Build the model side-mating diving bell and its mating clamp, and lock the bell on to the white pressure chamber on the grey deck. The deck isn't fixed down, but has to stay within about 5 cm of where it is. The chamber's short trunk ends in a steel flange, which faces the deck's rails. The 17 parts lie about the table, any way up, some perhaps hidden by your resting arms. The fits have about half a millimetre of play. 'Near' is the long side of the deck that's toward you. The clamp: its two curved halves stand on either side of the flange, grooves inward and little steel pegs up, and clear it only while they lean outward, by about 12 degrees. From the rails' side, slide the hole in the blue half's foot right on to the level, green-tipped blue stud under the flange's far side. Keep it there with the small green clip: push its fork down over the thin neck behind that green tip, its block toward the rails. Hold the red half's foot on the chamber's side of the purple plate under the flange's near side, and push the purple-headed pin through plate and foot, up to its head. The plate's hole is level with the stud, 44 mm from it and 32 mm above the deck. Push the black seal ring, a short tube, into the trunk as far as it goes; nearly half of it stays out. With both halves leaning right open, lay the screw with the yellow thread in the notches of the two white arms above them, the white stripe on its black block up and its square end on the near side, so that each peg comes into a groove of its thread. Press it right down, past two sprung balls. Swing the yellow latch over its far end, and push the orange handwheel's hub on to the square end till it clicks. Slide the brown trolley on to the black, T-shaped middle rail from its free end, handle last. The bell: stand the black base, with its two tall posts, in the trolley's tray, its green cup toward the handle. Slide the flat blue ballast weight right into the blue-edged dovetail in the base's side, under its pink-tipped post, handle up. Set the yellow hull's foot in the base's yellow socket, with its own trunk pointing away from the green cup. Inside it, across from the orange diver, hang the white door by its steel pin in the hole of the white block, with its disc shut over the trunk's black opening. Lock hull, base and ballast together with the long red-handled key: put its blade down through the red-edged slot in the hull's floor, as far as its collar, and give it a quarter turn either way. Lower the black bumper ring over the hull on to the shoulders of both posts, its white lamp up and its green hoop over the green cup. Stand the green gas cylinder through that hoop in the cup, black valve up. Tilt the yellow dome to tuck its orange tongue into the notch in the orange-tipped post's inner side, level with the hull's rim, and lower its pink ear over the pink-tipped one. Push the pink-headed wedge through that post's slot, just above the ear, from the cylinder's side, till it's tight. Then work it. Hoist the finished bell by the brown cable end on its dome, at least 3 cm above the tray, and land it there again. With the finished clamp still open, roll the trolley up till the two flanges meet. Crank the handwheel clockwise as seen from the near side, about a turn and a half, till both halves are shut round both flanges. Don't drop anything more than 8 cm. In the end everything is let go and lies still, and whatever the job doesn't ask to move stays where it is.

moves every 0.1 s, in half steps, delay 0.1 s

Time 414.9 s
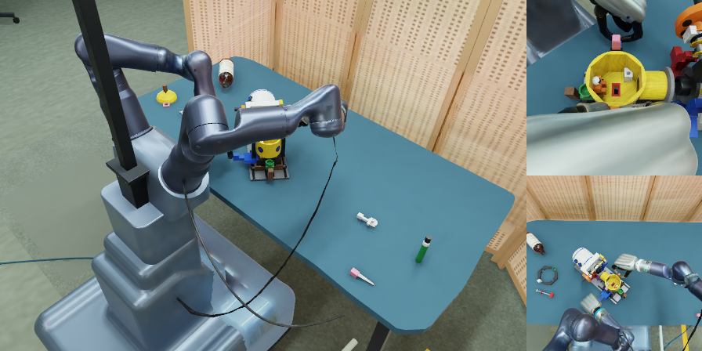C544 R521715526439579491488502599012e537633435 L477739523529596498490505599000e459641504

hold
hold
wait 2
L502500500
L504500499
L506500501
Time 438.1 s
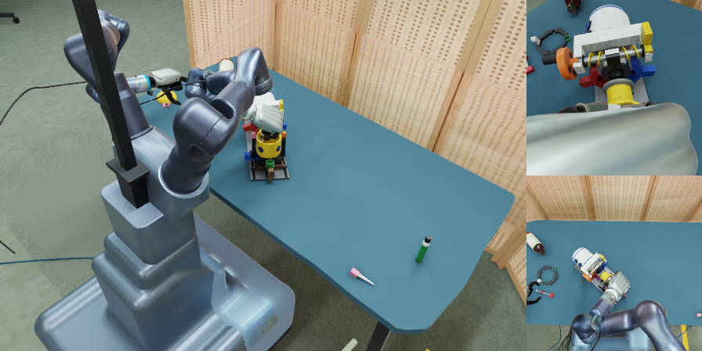C544 R507709529493569572599512498013e499633476 L432717581558581493556465575056e392640555

R498506500
R498504500
R500504502
R500504502
R500506500
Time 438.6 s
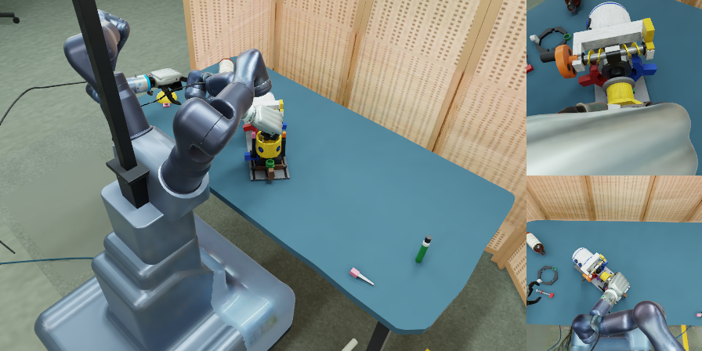C544 R507710529493569572599512498013e498635476 L432717581558581493556465575056e392640555

R500506500
R500506500
R500504500
R500506500
R502506500
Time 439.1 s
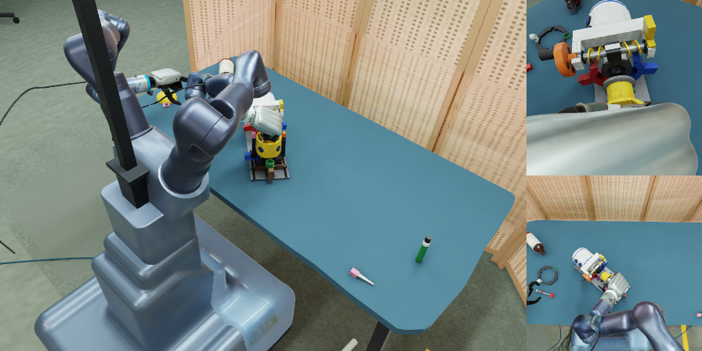C544 R506712529493569572599512498013e498635476 L432717581558581493556465575056e392640555

R500506500
R500506500
R500508500
R500510500
R500510500
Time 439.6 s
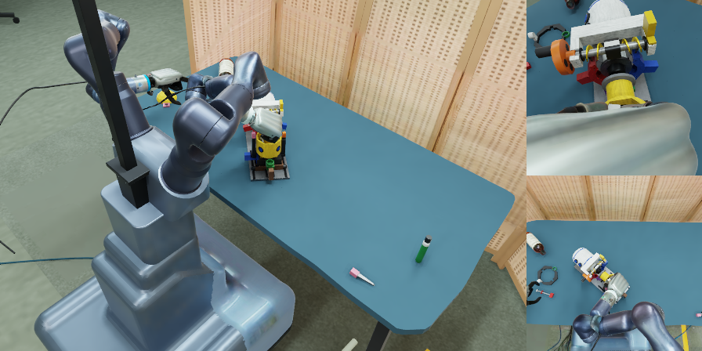C544 R506714529493569572599512498013e498636476 L432717581558581493556465575056e392640555

R500508500
R502506500
R500506500
R500506500
R500506500
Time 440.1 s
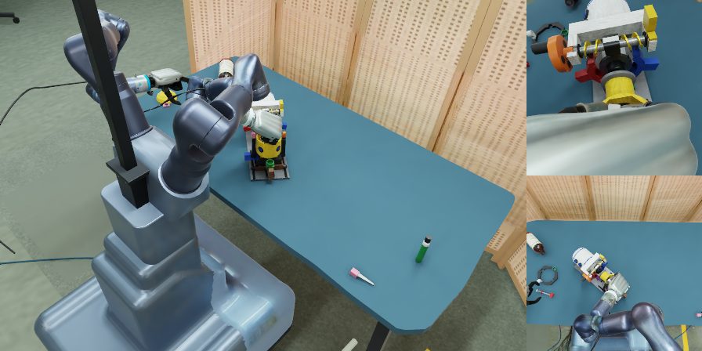C544 R507715529493569572599512498013e497637476 L432717581558581493556465575056e392640555

R500504500e494492503
R500504500e494492503
R500500500
hold
hold
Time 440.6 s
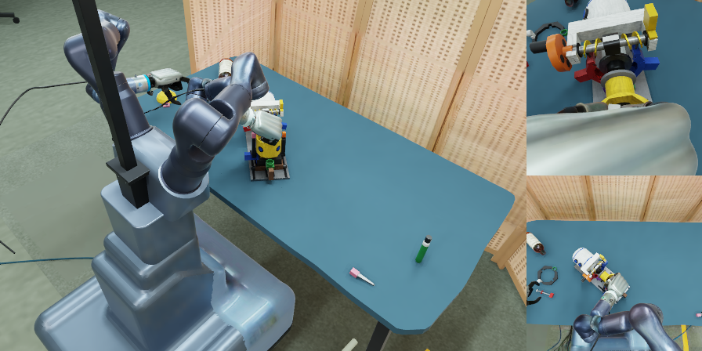C544 R507716529493569572599512498013e497637476 L432717581558581493556465575056e392640555

hold
R500500500500494500492
R500500502500486500492
R500500502500484500492
R500500502500486500492
R500500502500486500492
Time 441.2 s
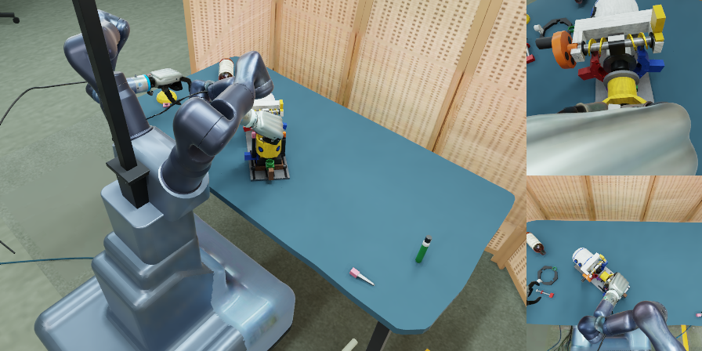C544 R506716529487569571599512507013e500635475 L432717581558581493556465575056e392640555

R500500502500484500492
R500500502500484500492
R500500502500484500492
R500500502500484502492
R500500502500486502492
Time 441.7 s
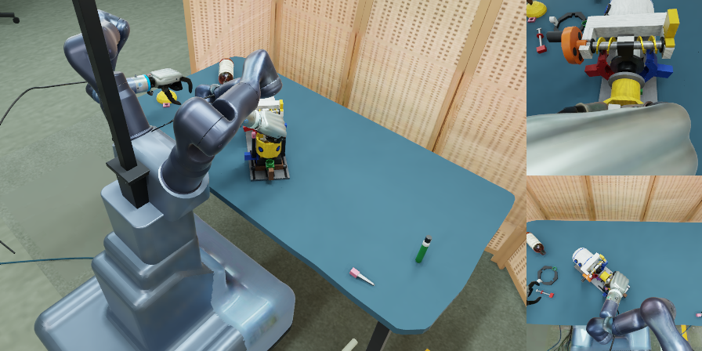C544 R506716530477569569597512521013e504633473 L432717581558581493556465575056e392640555

R501500504500486500492
R501500504500484500492
R500500502500490500492
hold
hold
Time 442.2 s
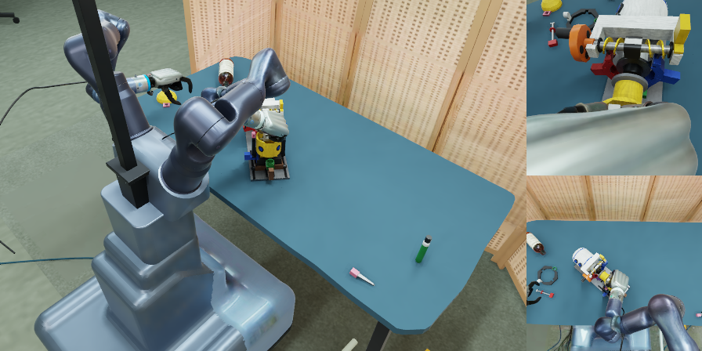C544 R506716530470569566594512531013e508631471 L432717581558581493556465575056e392640555

hold
R502498500500502500518
R504498499500506500518
R504498499500506500509
hold
R496498501
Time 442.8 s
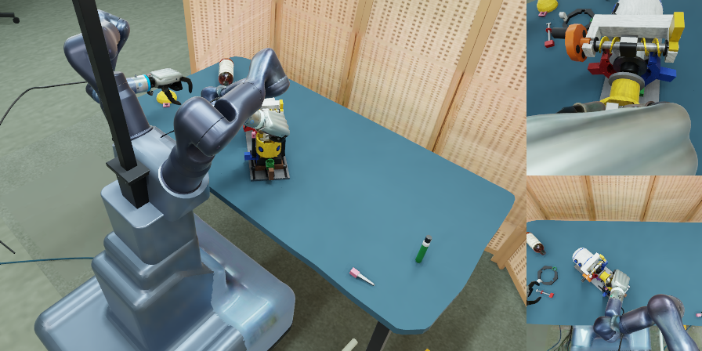C544 R507716530472569566595512528020e508631471 L432717581558581493556465575056e392640555

R496498501
R496498503
hold
hold
hold
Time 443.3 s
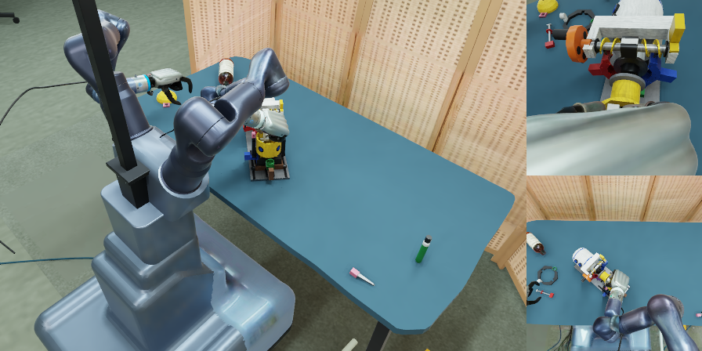C544 R507715530472569567595512528020e508630471 L432717581558581493556465575056e392640555

hold
R501478496 L501508496503502507482
R501456492 L502518491508502513482
R514438485500498498538 L508526486512502518493
R520434478497498496538 L509528484514502520500
R525446481497500496519 L512520486511502514500
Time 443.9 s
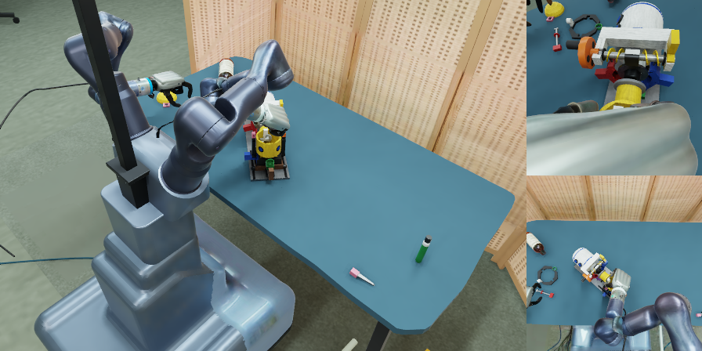C544 R508705527471570565595512529053e512623469 L432722579547588500562467571042e395642555

R536462475493498493505 L510520486511500514500e505514495
R551470466488496492500 L508522486513500518500e505516495
R558472463488496492500 L507524484511500516500
R560476462488496492500 L510522486511502516500
R560476460486496490500 L512518486513502518500
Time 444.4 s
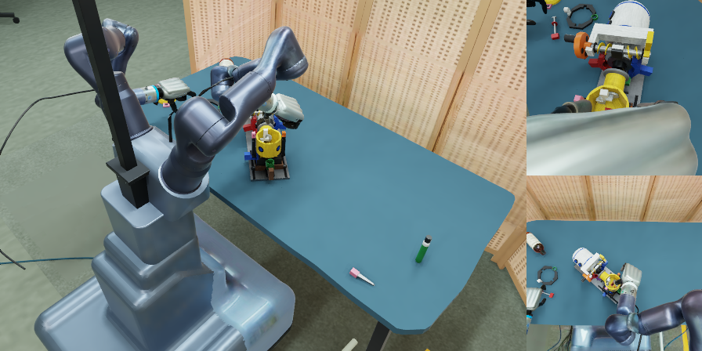C544 R518697520473577558594509532054e518614462 L433727576534594510568468567042e398646554

R560478462486496490500 L510516486513500518500
R558478463488496492500e532474451 L510516488511500516500
R560478460486496492500e531474447 L510514490513502518500e509514494
R558476463488496492500 L510514488513502518500e507514493
R558476463488496492500 L510514486509500517500
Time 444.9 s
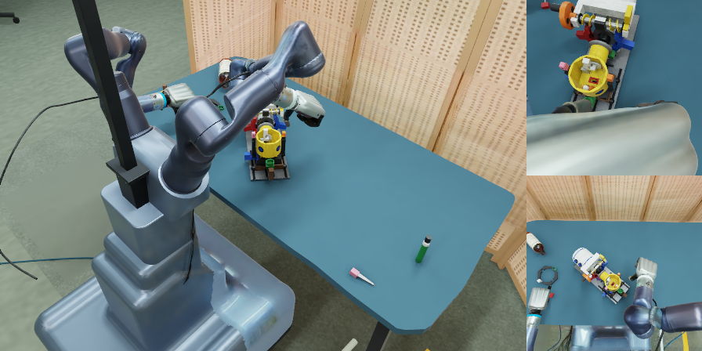C544 R532691511477586546593505537054e525606451 L435730574517596523574472561042e404650552

R560478460486496492500 L508514488512500518500
R558478463488496492500 L510510490513500518500
R556478461488496492500 L508510490513500518500
R559478458486496490500 L509508492513502518500e512514490
R558478461486496492500 L509508492512502518500e508514490
